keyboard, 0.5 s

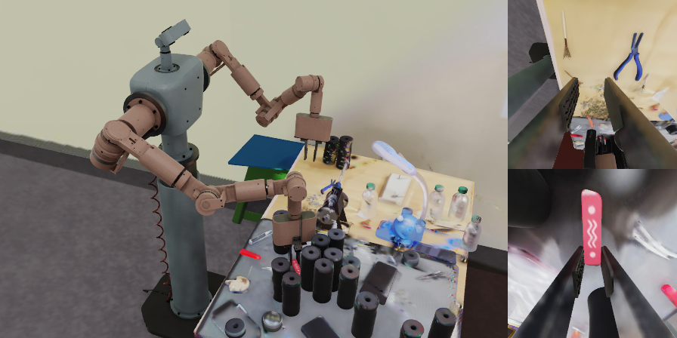R 143 1265 1274, 3 99 -13, -98 0 -22, 20. L 239 1156 1778, -6 98 -20, 95 0 -30, 31. Camera 1293, 0 56 83, 100 0 0

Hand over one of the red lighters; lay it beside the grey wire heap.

R> a14 r67 s1 x20 L> a30 r25 s74 k2 e6 j1 z11
